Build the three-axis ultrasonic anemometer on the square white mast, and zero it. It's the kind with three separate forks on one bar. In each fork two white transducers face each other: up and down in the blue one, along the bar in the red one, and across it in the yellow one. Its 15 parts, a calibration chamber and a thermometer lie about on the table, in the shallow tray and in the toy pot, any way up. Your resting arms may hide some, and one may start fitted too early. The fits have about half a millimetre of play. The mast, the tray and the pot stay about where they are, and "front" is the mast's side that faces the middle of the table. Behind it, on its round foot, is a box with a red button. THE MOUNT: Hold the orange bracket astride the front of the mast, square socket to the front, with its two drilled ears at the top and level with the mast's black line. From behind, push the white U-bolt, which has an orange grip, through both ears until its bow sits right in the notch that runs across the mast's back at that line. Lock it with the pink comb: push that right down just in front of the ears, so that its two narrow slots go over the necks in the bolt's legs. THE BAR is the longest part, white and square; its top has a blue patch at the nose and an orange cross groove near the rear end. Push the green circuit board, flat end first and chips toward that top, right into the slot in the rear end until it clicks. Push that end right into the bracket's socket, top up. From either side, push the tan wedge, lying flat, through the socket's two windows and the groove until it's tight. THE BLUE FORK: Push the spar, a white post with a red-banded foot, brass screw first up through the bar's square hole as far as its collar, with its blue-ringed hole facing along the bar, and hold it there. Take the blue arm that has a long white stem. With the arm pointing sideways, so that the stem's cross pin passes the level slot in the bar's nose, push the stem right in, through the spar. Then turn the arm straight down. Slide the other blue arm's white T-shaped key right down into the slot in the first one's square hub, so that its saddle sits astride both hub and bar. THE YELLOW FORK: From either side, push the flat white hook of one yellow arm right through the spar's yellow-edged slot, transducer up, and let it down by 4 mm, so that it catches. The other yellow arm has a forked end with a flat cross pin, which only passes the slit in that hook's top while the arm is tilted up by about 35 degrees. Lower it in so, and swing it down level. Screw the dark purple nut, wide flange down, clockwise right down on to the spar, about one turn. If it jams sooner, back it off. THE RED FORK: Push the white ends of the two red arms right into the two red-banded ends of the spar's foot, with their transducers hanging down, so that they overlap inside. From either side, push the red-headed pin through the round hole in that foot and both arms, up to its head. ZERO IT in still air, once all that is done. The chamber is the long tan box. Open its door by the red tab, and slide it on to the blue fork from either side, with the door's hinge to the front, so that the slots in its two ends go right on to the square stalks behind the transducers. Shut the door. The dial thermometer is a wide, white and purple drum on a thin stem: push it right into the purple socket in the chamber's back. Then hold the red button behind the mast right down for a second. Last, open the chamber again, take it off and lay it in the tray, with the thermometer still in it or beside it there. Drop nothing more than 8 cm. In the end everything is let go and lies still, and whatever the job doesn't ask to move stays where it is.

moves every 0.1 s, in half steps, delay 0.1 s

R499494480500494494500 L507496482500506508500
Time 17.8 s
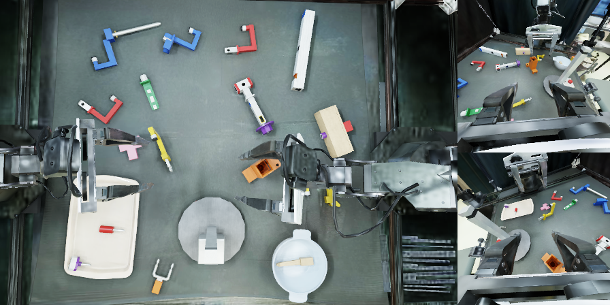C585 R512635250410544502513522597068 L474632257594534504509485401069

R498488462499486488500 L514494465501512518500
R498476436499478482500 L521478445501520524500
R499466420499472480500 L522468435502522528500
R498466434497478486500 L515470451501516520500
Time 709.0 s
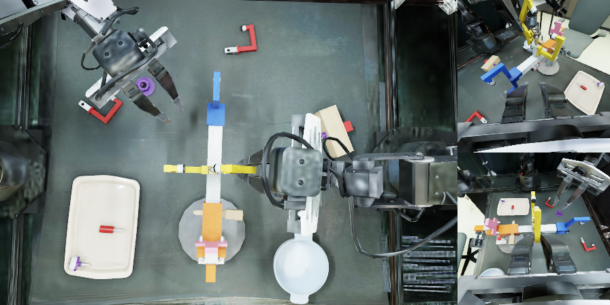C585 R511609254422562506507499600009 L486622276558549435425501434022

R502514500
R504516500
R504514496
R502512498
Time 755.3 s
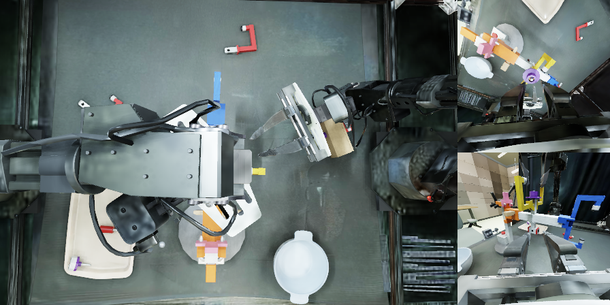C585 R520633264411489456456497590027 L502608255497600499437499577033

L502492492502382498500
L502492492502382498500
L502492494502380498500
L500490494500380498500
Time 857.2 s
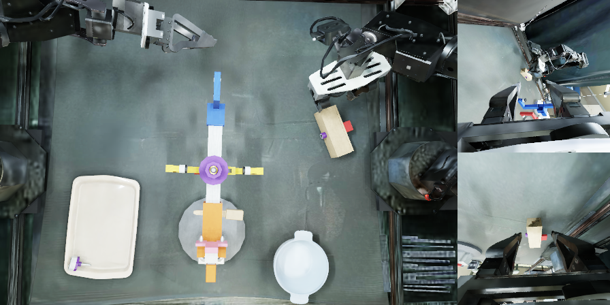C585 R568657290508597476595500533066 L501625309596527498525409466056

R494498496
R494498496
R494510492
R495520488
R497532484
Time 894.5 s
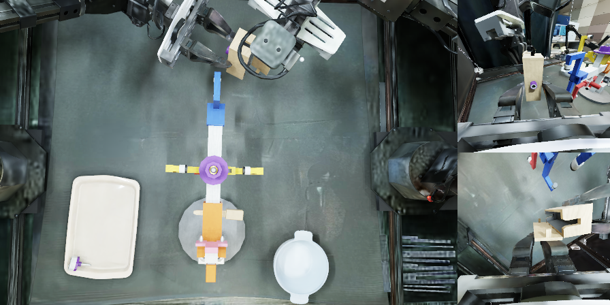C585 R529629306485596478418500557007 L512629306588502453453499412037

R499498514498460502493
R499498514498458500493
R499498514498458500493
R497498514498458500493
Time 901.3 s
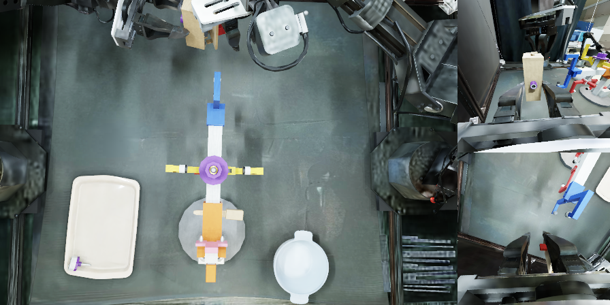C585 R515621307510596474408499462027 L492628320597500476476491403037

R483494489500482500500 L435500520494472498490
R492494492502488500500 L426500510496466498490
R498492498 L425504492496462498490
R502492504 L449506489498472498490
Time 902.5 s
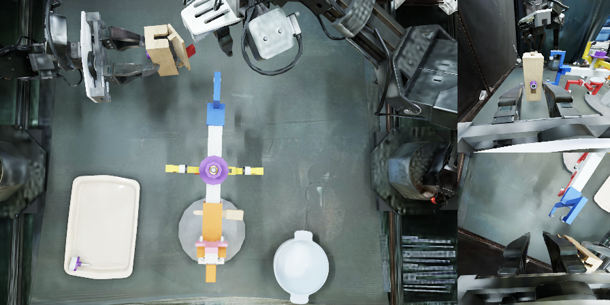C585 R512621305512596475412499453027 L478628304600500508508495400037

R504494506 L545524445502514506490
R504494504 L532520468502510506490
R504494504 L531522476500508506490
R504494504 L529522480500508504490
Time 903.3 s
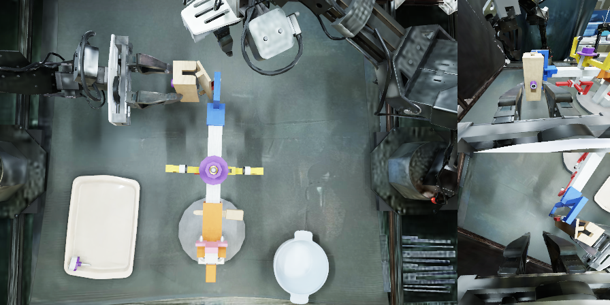C585 R512621305513596475412499453027 L488629292600501497497498400037

R504494504 L522520499
R504494504 L522518501
R504494504 L524518499
R504492504 L522518497
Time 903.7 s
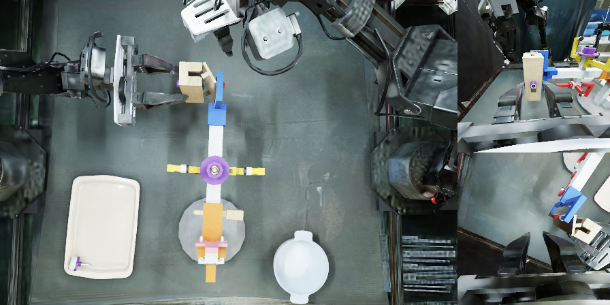C585 R512621305513596475412499453027 L491628292600501497497499400037

R504494504 L518518497
R504494504 L512520497
R504496504 L508520498
R504494504 L508522498
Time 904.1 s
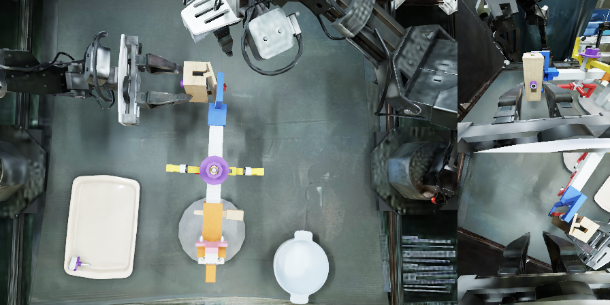C585 R512621305513596475412499453027 L492628292600501497497499400037

R504496504 L508520498
R504496504 L508520498
R504494504 L508522498
R504494504 L508520498
R504494504 L508520498
R504494504 L508520498
R504494504 L508520498
R504494502 L508518498
R504494504 L508520498
R504496504 L508520498
R504494504 L504516498
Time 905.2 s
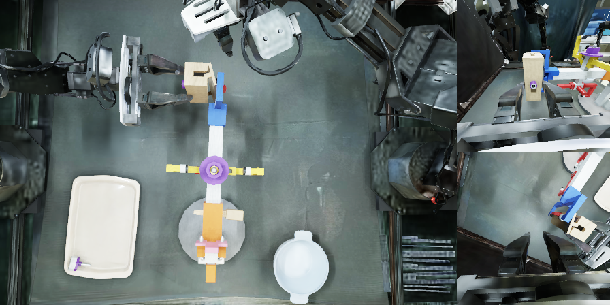C585 R512621305513596475412499453027 L493629292600502497497498400037

R504494504 L504508498
R504494504 L502506498
R504494504 L502506500
R504494504 L502506498
R504494504 L502506498
R504494504 L502506498
R502494502 L502506498
R502494502 L502504498
R502494502 L502506498
R502496502 L502504498
R502494502 L502506498
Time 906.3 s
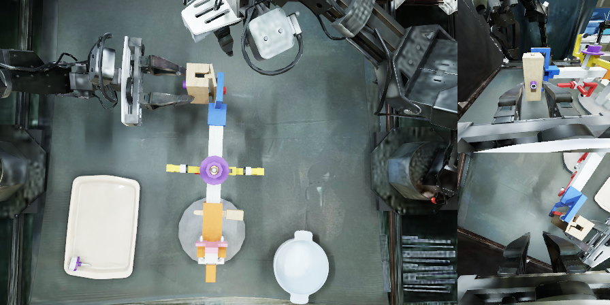C585 R512621305513596475412500453027 L493630292600503496496498400037

R500494502 L502502498
R502496502
R502496502
R500496502
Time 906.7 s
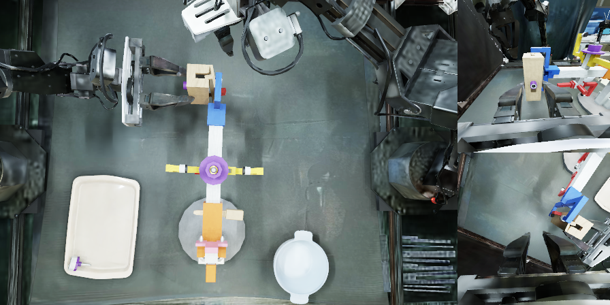C585 R512621305513596475412500453027 L493631292600503496496498400037

R500496502
R504476504502504502500 L484502501
R504460506504508502500 L466502502
R508444502508522500500 L449500513500498498490
R512446501510534497500 L437496526500494498490
R512456499510538497500 L451490553500492496490
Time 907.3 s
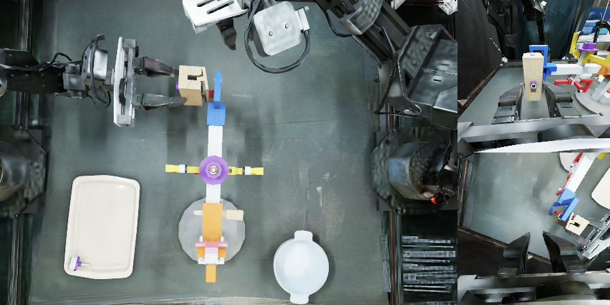C585 R513614305511597477408501460027 L489631292600503495495498400037

R510456497510536499500 L470488572500490496490
R506464498508528502500 L484488565498492496490
R506470500508528502500 L504488568498498496490
R504472500508530502500 L516488573498502496490
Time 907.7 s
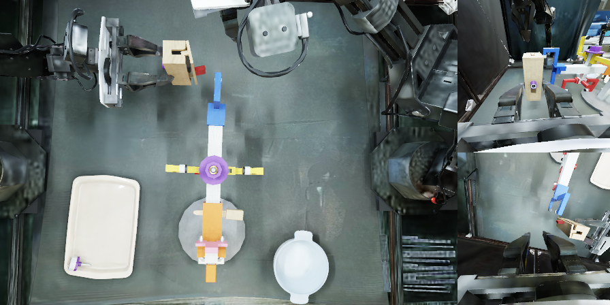C585 R515608305508598480402504480027 L484629302600500499499498400037

R502474498506526502500 L518488571500504496490
R502476498506530500500 L528488568502510496490
R502474498508534502500 L540488564502518496490
R502476498506526502500 L533492548500514496490
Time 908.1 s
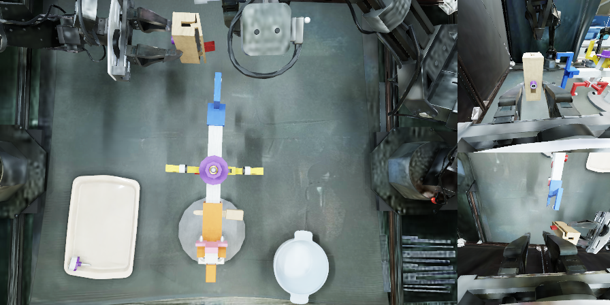C585 R515605305505598482400505498027 L489627313600498493493498400037

R500478496506528502500 L540496536502520500490
R500480496506536502500 L554500527502528502490
R498474496508540504500 L561504510502532502490
R500474496506542504500 L560506491502532502490
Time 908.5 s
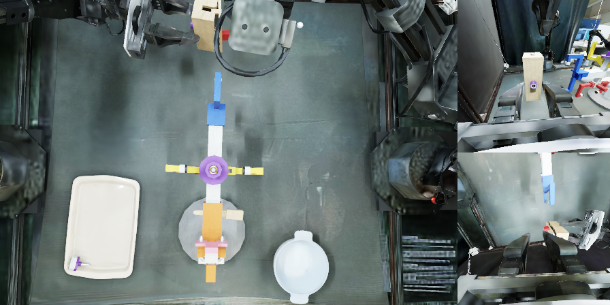C585 R516601306501599485402504519027 L498627318598498479479497402037

R498480494506542502500 L554506471502530504490
R498482494506542502500 L550502461504526504490
R500488492504540504500 L540498462502520502490
R501490490502540504500 L532498462502516500490
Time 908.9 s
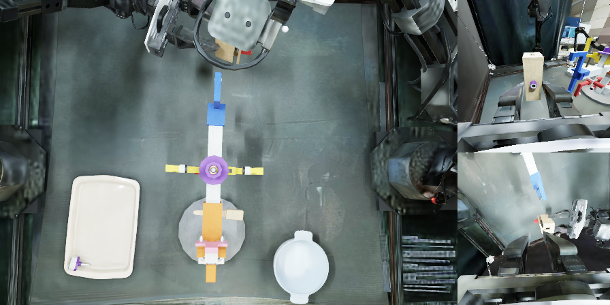C585 R516598305497599489410502544027 L507629313592500462462497408037

R503492490502542504500 L524498463500514500490
R503496490502542504500 L522492465502512500490
R505500490502542506500 L513492479500506500490
R505502490502542506500 L506490492
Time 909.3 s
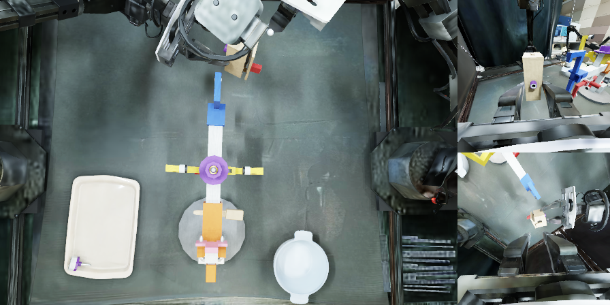C585 R517597304492599492425499566027 L512630306589501454454497411037

R505504490502542506500 L500492502
R505506488500542506500 L500492506
R505510488500540506500 L500490506
R505512490500540506500 L500492506
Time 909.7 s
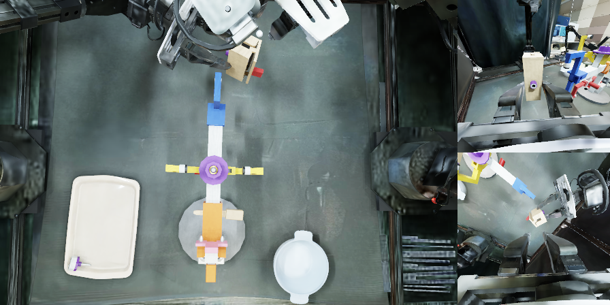C585 R519597303487599496445496584027 L512630305588502453453497412037

R503516490498542506500 L500492506
R503516490498542506500 L500492506
R505520490498542506500 L500490506
R505522490498542508500 L500492504
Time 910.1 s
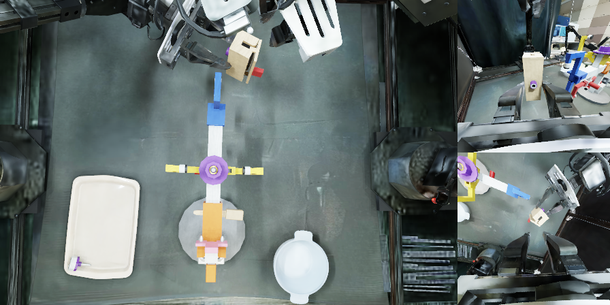C585 R521599302484599499469495595027 L512630306588501453453497412037

R505526490498540508500 L500492502
R505530490498542508500 L500494502
R508536492496542508500 L498494504
R506542492496542508500 L498494504
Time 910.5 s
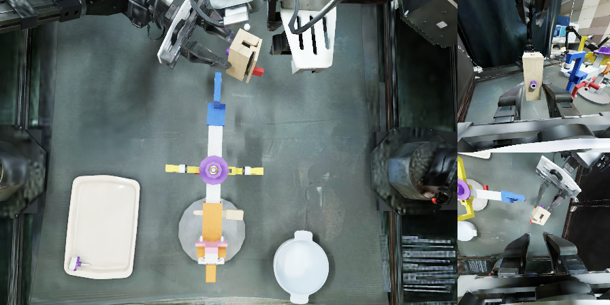C585 R523603300479598503495496600027 L512630306588501453453497412037

R506546492496536508500 L498494504
R506548494496530506500 L500494502
R502542494498524506500 L500492502
R500534496498516504500 L500494502
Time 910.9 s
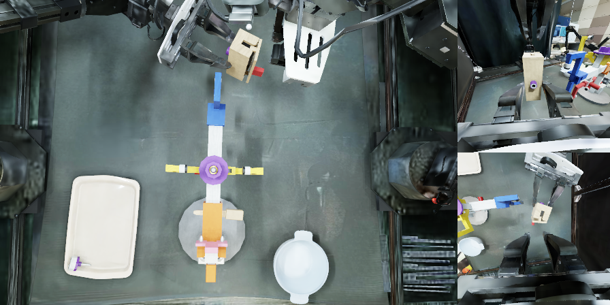C585 R525609299476597506517498599027 L512630306588501453453497412037

R498528496500510502500 L500494502
R498524496498508502500 L500494502
R496526496498506502500 L500494502
R496526498 L500494502
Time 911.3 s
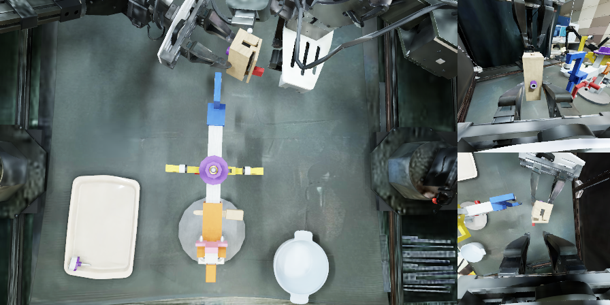C585 R525613299475596507523499597027 L512630306588501453453497412037

R496524498500506502500 L498494500
R496522498500506500500 L498496502
R496516498 L498496502
R496512498 L500494500
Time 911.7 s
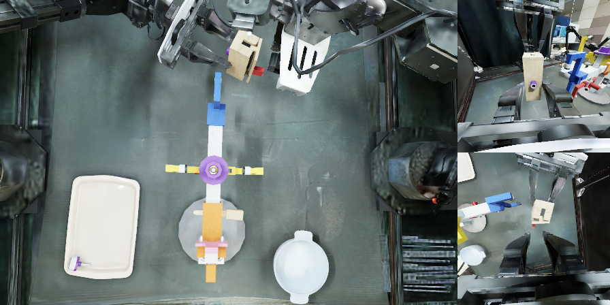C585 R526616299474596508525499597027 L512630306588501453453497412037

R496508498 L500494500
R494508498
R494508498
R496508498 L498496502
R496508498 L500494500
R496508498 L498494500
R494506498 L498496502
R496508498 L498496502
R496506498 L498494500
R496506498
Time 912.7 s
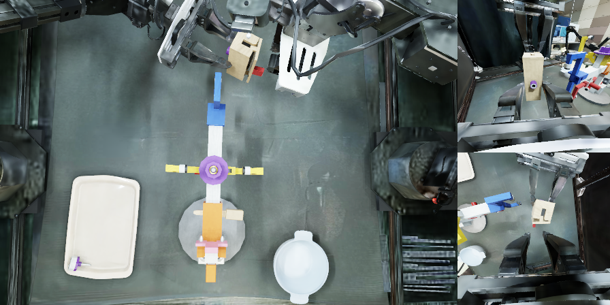C585 R525616299474596508526499597027 L512630306588501453453497412037

R496506498 L498496502
R496506500 L498496500
R496506500 L498496500
R496506500 L498496500
R496506500 L498496500
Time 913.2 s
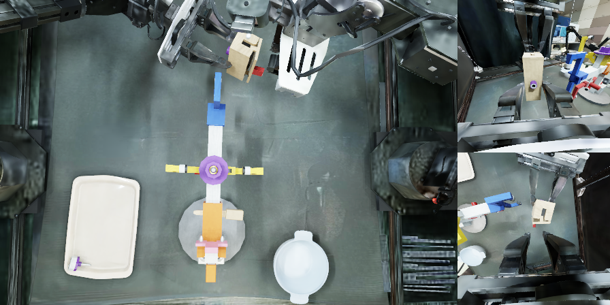C585 R525616299474596508526499597027 L512630306588501453453497412037

R496506500 L500496500
R496506500 L500496498
R498504500
R498506500
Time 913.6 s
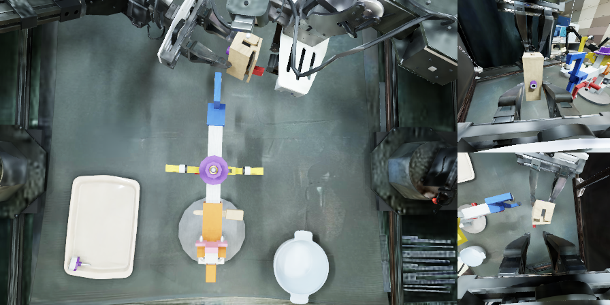C585 R525616299474596508526499597027 L512630306588501453453497412037

R496518498498500500500
R494532498 L498496500
R494542498496498500500
R494546496494498498500
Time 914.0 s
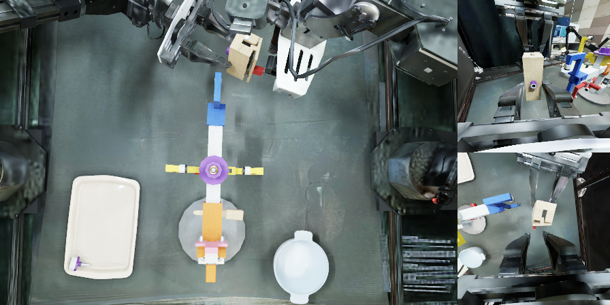C585 R525619299473596508526499597027 L512629306588501453453497412037

R494544498494498498500
R494538500
R496532500496498500500
R498528502
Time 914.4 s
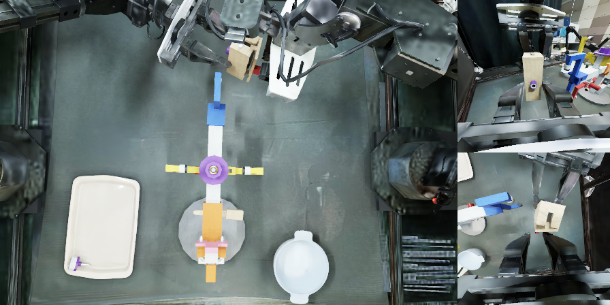C585 R523624298473596505525502597027 L512629306588501453453497412037

R498526502
R498522504
R498522504
R498522504
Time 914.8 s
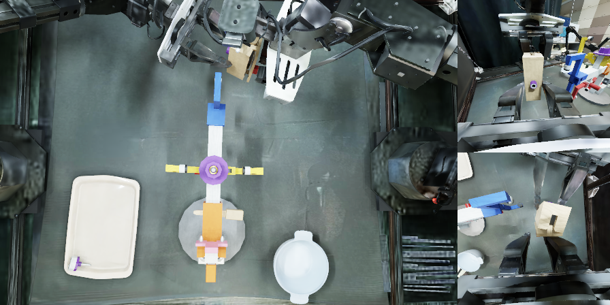C585 R522627298472596504524503597027 L512629306588501453453497412037

R498520504
R500514504
R502512502
R500510504
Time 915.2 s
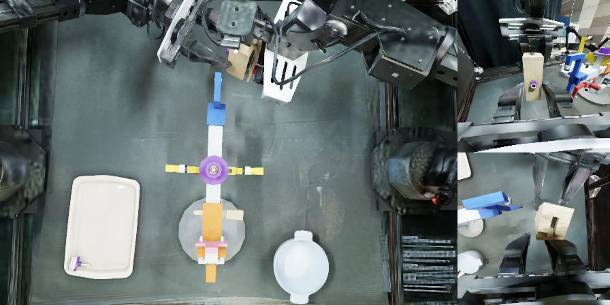C585 R522629298472596504524503597027 L512629306588501453453497412037

R502508502
R502508502
R502506502
R502506502
R502506504
R500506502
R502506504
R502508502
R500506502
R500506502
R502506502
R502506504
R502506504500500498473
R502508502500500498473
R500506504500500498486
